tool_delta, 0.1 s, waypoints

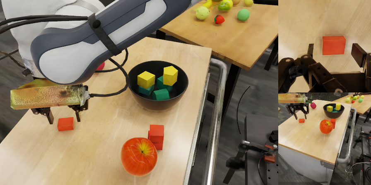R -187 518 441, 3 100 -1, -100 3 -9, 65. Camera 549, 0 69 72, 100 0 0

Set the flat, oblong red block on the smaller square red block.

R500500508497499500499
